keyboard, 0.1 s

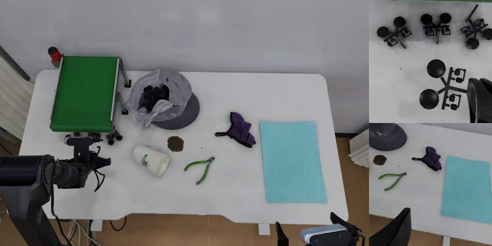R 281 761 48, -9 66 75, 98 -5 17, 125. L -315 1012 281, -2 86 52, 100 0 3, 4. Camera 1116, -1 93 37, 100 1 0

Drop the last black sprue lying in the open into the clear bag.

L> d2 r3 w1 x4
